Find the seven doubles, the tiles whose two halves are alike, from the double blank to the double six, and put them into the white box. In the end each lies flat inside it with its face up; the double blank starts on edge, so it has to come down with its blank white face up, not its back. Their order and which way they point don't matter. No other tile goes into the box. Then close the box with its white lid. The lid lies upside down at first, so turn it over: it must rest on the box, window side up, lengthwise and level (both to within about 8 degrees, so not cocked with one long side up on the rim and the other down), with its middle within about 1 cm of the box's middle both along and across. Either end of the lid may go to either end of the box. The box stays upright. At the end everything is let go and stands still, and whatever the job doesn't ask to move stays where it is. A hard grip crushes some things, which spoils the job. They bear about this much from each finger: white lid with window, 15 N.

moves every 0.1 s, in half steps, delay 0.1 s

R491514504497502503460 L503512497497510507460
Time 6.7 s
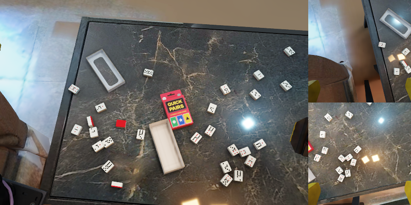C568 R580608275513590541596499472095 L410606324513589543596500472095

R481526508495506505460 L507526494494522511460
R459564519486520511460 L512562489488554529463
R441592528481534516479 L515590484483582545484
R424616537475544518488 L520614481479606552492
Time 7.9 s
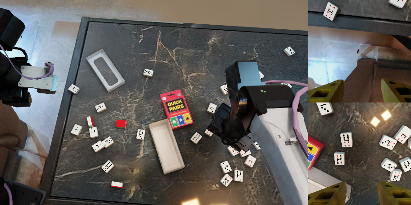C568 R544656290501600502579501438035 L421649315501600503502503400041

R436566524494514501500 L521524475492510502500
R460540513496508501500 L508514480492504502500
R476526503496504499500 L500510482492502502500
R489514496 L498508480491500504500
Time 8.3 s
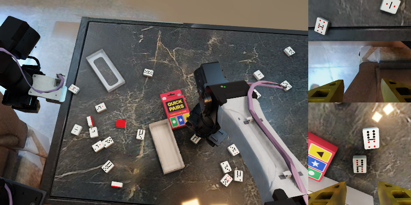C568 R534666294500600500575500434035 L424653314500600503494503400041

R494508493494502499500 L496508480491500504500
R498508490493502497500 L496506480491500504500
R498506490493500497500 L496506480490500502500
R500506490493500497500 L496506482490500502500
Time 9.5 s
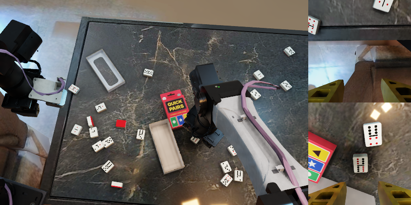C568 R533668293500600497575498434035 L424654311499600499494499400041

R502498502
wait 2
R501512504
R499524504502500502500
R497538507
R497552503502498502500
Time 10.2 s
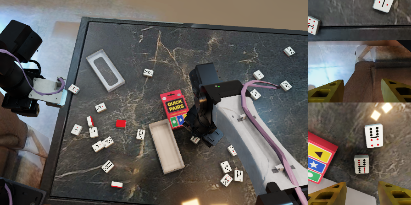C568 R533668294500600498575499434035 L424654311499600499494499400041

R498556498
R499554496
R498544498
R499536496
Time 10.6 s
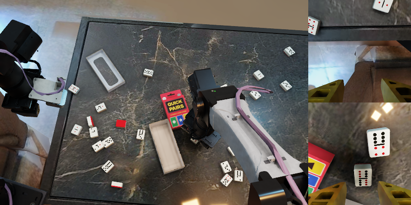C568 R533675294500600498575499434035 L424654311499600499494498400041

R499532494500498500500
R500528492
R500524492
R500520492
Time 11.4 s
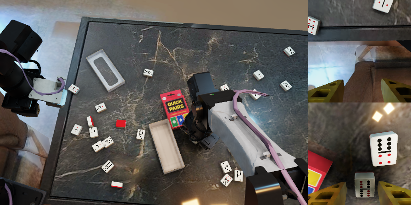C568 R533678294500600499575500434035 L424654311499600499494498400041

R500514490
R501508494
hold
hold
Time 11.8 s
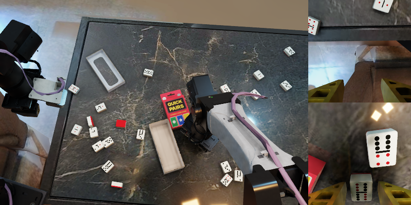C568 R533680293500600498575499434035 L424654311499600499494499400041

hold
hold
hold
R500498500498500500483
R500498500498500500483
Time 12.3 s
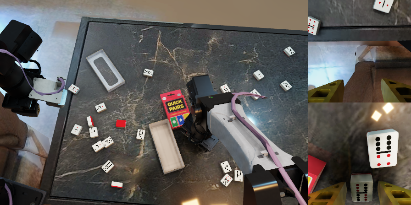C568 R533680293500600498575499434031 L424654311499600499494499400041

R500498500500500500491
R498498502
R500486500
R500474500
R500444492496500499507
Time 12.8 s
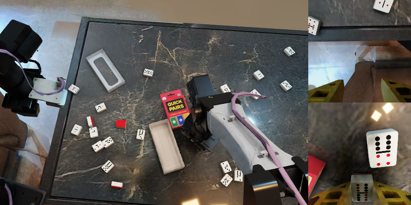C568 R533680293500600498575498434022 L424654311499600499494499400041

R499412488494500499500
R476396483500538498500
R455392471504576499500
R426416453506602499500
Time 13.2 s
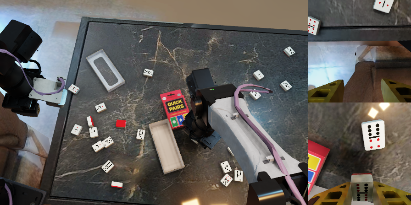C568 R531671292501600495571496430022 L424654311499600499494499400041

R412442446504618501500
R418470453504590501500
R428490461505560503500
R456500469502532502500
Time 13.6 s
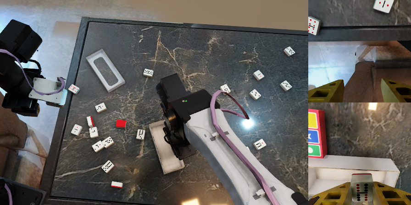C568 R517664284501600496538496408022 L424654311499600499494499400041

R475498479503516503500
R488492492505510503500
R494488499507508505500
R496486501507506505500
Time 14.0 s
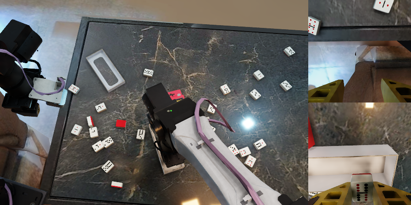C568 R513666281502600495532495405022 L424654311499600499494499400041

R498486500505506503500
R498484500505504503500
R496484501505504503500
R498486500505504503500
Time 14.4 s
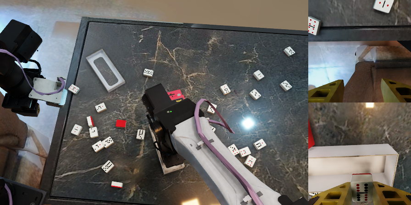C568 R513666281501600496530495405022 L424654311499600499494499400041

R498490500
hold
hold
hold
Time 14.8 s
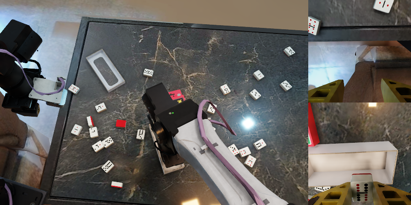C568 R512664281500600498529498404022 L424654311499600499494499400041

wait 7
R500512498500496500500
R500520500502494498500
R498528500
R495532507504496499500
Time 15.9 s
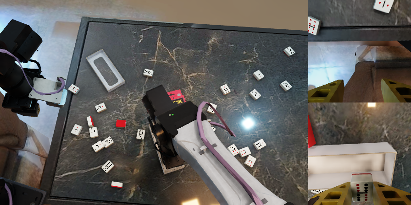C568 R512666280500600497529497404022 L424654311499600499494499400041

R498534509
R500538508
R500544510
R498550511
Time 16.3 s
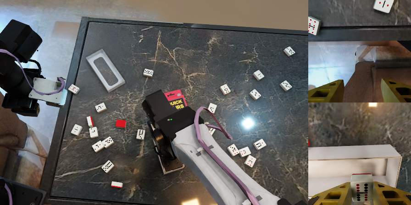C568 R512670280500600498530498405022 L424654311499600499494499400041

R500550508
R501548506500498498500
R501532506
R500520508
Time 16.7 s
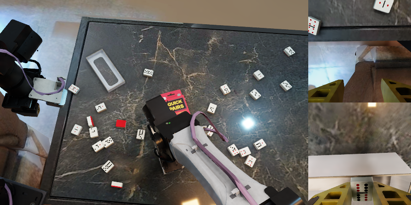C568 R512676279500600497530497405022 L424654311499600499494499400041

R502510508
R501508506
R503508503
R503508503
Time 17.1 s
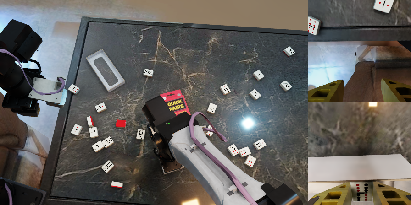C568 R512677280500600498530498405022 L424654311499600499494499400041

R503508503
R503506503
R503502503
R503498503
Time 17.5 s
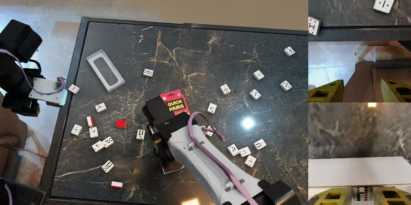C568 R512679280501600497531497405022 L424654311499600499494499400041

R503498503
hold
R500498502502500500514
R500498502502500500506
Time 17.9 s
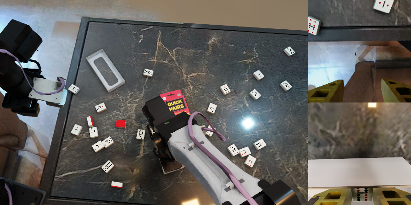C568 R512679280501600497531497405024 L424654311499600499494499400041

hold
R500498502
R498490500
R496482501
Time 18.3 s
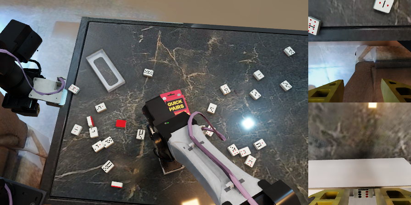C568 R512679280501600498531497405028 L424654311499600499494499400041

R498462498500502500500
R502440498498502500500
R498416492496498499500
R499398486494494499500
R477412472483462506500
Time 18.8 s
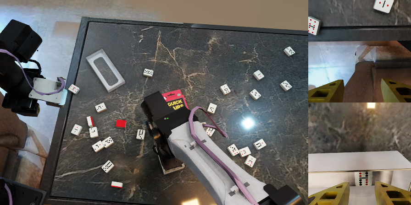C568 R512672281502600497531496405028 L424654311499600499494499400041

R457434456472432510500
R433462439459404519500
R419486430450386525500
R411500423446380533500
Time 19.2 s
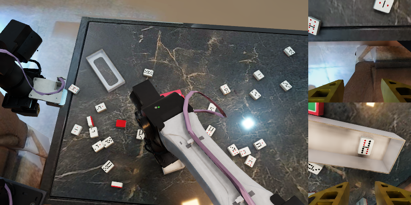C568 R505662279500599489559491420028 L424654311499600499494499400041

R407500420446378541500
R396502421454396543500
R387506423461414544500
R399512432472446531500
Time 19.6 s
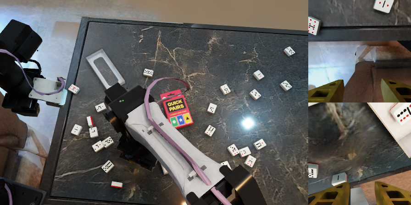C568 R491665271498595467594490467028 L424654311499600499494499400041

R412514446480472521500
R444508461486490511500
R462502476491498506500
R475498487493502506500
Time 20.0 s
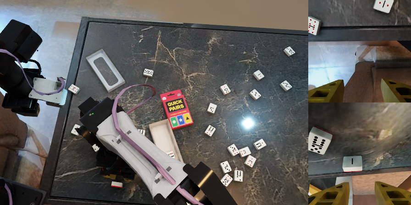C568 R480668264498591460599496486028 L424654311499600499494499400041

R482496492493504506500
R484496491493504506500
R484498491493504506500
R486498491493504506500
R486496491493504506500
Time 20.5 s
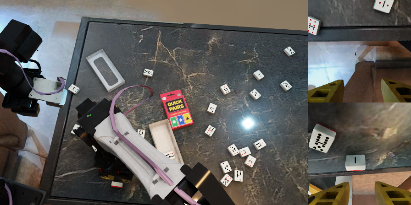C568 R479668263497591459599497487028 L424654311499600499494499400041

R488498492495504503500
R490498494
R495498497
hold
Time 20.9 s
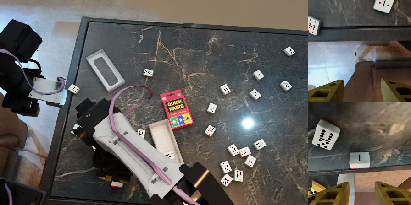C568 R477668263495590457599498485028 L424654311499600499494499400041

hold
hold
hold
R498508492500496500513
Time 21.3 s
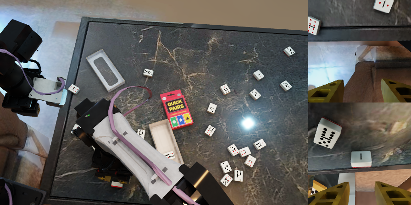C568 R477668262495590457599499485028 L424654311499600499494499400041

R497518484500494500513
R497528484500494500507
R499538486
R502542491
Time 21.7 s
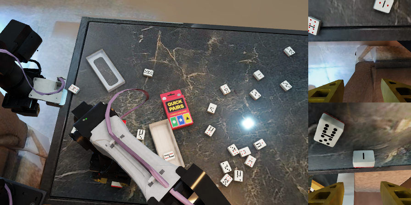C568 R476669261495590457599499487041 L424654311499600499494499400041

R503544495
R503540497
R503536497
R505530495
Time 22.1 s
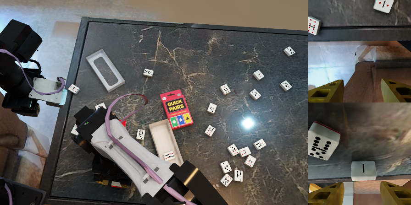C568 R476674260496590457599499487041 L424654311499600499494499400041

R507526494
R507520494
R505514495
R505512495
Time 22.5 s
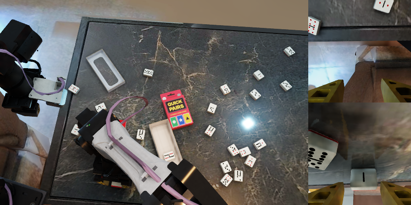C568 R476676260495590458599499487041 L424654311499600499494499400041

R507512494
R507510492
R507510492
R507508494
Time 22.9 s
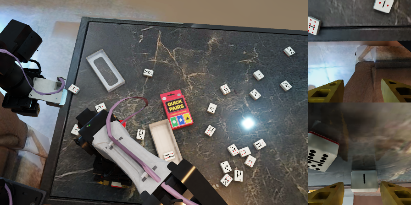C568 R476677260495590458599499487041 L424654311499600499494499400041

R503506497
hold
hold
hold
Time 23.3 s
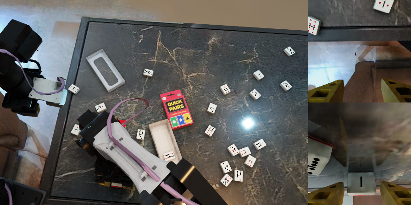C568 R477678260496590457599499487041 L424654311499600499494499400041

hold
R500500500500498498485
R500500498500498498485
R500498500500498498491
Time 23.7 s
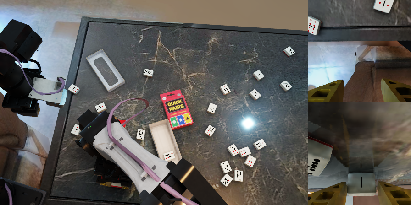C568 R476678260496590457599499487032 L424654311499600499494499400041

hold
R503482495
R506464490497498497500
R501468504528500496507
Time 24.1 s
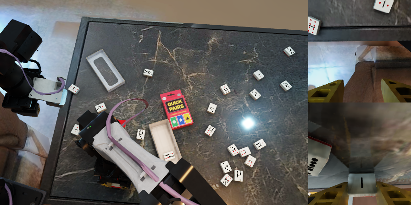C568 R477678259497590456599498488029 L424654311499600499494499400041

R491474523558504495500
R490476529585506495500
R484472538602508498500
R486472546609510500500
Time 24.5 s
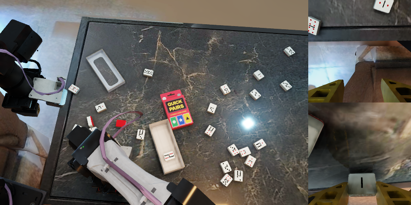C568 R477677256503597475599494491029 L424654311499600499494499400041

R487474550611512500500
R487474552611512502500
R485468552612512504500
R487464552614512505500
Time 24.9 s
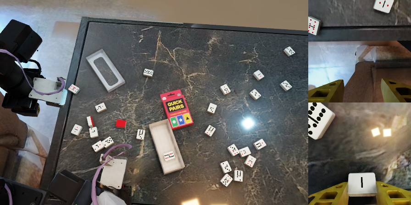C568 R477678255509597520599492492029 L424654311499600499494499400041

R488460550614514507500
R492458545610514508500
R493456543606514507500
R495478534575510508500
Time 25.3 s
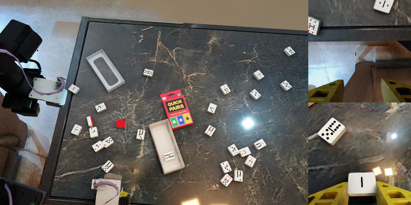C568 R477677256511577562599493491029 L424654311499600499494499400041

R497498525547508508500
R499500523527506510500
R496500519519504510500
R502498516512504508500
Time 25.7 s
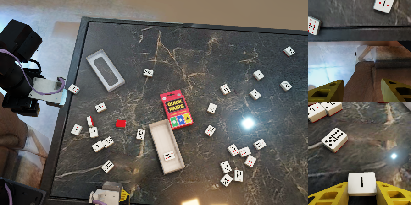C568 R476679257512563576599495489029 L424654311499600499494499400041

R503496514510504506500
R503496512507504505500
R502496510507504505500
R504496509507504505500
R504496509507504505500
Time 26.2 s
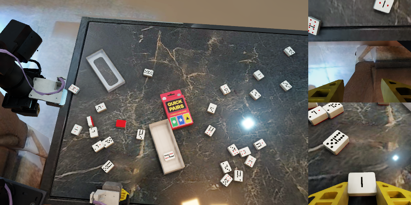C568 R476679258512562578599496488029 L424654311499600499494499400041

R504496509507504503500
R501496506
R501496504
R500496502
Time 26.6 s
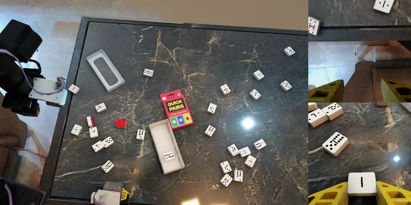C568 R476679258512560579599498487029 L424654311499600499494499400041

R500496502
R500496502
R500496502
R500496502
R500496502
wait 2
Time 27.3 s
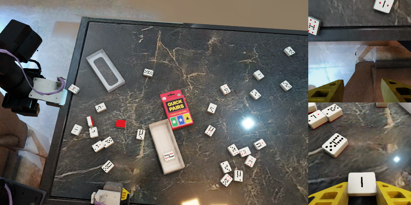C568 R476679258512560579599498487029 L424654311499600499494499400041

R500498500500500500514
R500498500500500500512
R500496500500500502507
R498496502
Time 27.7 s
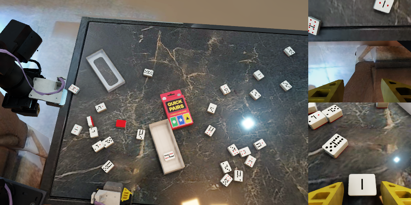C568 R476679258512560579599498487041 L424654311499600499494499400041

R501496504490500502500
R501498506478500503500
R500504498444498506500
R495510485412494511500
R487506478395492515500
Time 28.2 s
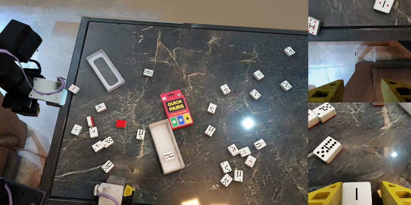C568 R478680261514568572599496484041 L424654311499600499494499400041

R481504471389490518500
R478502464387488519500
R482498457386486521500
R484496454392486520500
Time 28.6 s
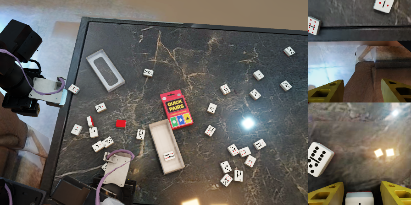C568 R479680263510594533598496482041 L424654311499600499494499400041

R487502452399486516500
R487510460427488512500
R486508472455492510500
R483500477475494510500
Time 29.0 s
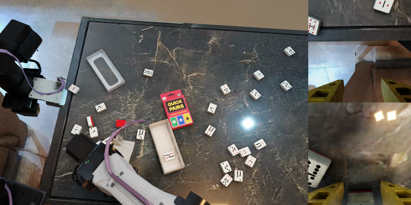C568 R479680264504600495599495484041 L424654311499600499494499400041

R481498480484494510500
R482498484486496509500
R482498485488496509500
R480498486490496508500
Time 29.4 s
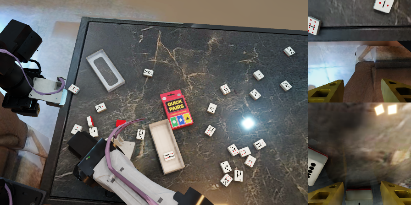C568 R479681262503600491599495485041 L424654311499600499494499400041

R481498488490496508500
R484498491492498508500
R489498494495498505500
R495498495
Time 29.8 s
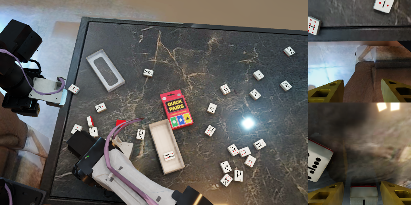C568 R477681261501599487599497487041 L424654311499600499494499400041

hold
hold
hold
hold
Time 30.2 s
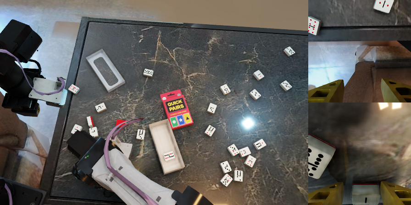C568 R477680261500599486599498487041 L424654311499600499494499400041

R501498496502504500500
R500498490
R502498489500506500500
R505498487500506500500
R506498490500506500500
R506498490
R505496493
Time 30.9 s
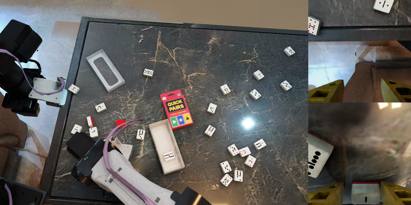C568 R477681260500599485599498486041 L424654311499600499494499400041

R505496493
R505496493
R505496493
R505496493
R503496495
